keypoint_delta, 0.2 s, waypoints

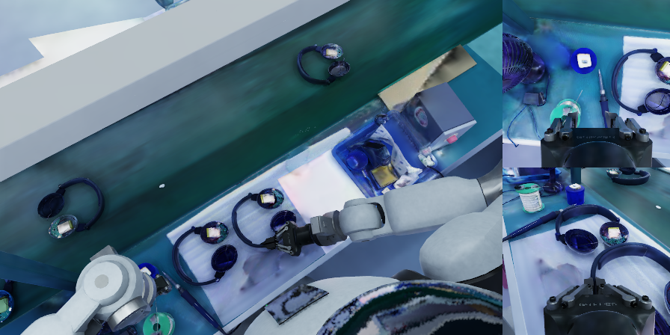R 30 976 170, -77 63 -8, -10 -1 99, 4. L -216 858 31, -1 100 0, 77 0 64, 44. Camera 1008, 0 92 39, 100 0 0

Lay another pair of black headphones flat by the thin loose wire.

R500514493500500503500500494 L500500501504500501498499494
